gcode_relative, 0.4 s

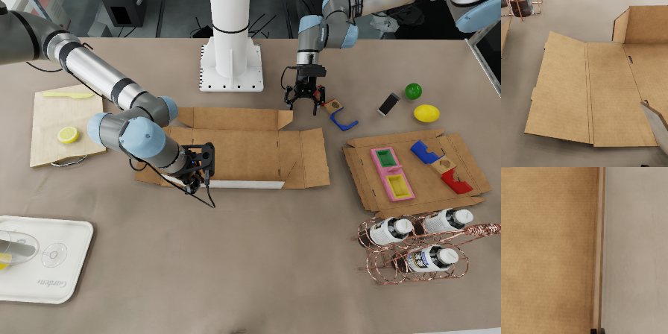R 549 -107 72, -6 26 -96, 100 -2 -7, 4. L 287 263 47, 71 -4 -70, -6 -100 0, 87. Camera 855 -9 799, -43 7 -90, 6 100 5

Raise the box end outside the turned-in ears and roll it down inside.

T1 G91 G1 X0.0 Y0.0 Z0.0 A0.0 B0.0 C0.0 S0.0
T2 G91 G1 X1.0 Y-1.8 Z-1.7 A0.0 B0.0 C0.0 S87.2
